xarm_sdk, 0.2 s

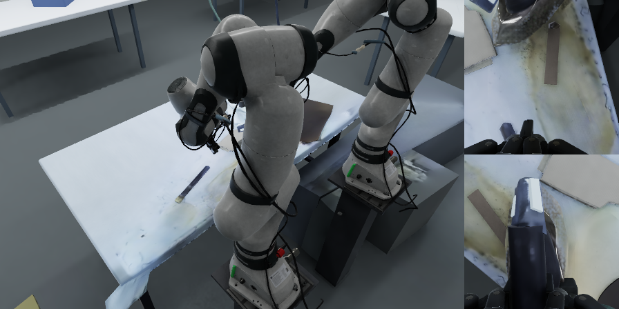R 362 -103 143, -4 0 -100, 66 -75 -2, 33. L 395 122 134, -3 -35 -94, -99 16 -3, 0. Camera -326 682 950, 55 -49 -68, -67 -74 0
right.set_servo_cartesian([362.4, -103.4, 142.8, -178.6, 1.6, 41.6])
right.set_gripper_position(315)
left.set_servo_cartesian([395.3, 122.4, 134.2, -178.0, -20.3, -100.2])
left.set_gripper_position(0)

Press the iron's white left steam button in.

right.set_servo_cartesian([386.0, -145.9, 168.9, -181.3, -1.7, 41.2])
right.set_gripper_position(3)
left.set_servo_cartesian([385.1, 119.6, 131.1, -178.9, -13.5, -99.9])
left.set_gripper_position(4)
